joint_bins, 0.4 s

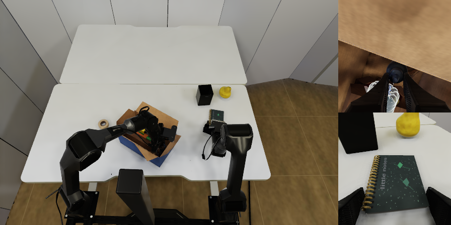R joints 3 128 -35 13 -62 -2, 431 -316 10, 90 -12 -42, -14 -99 0, 84. L joints -48 112 -83 -12 56 58, 253 -26 98, -4 -26 -97, -99 16 0, 19. Camera -144 -48 997, 54 0 -84, 4 -100 3

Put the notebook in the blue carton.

127 128 128 127 127 127 163 128 128 128 128 129 128 36
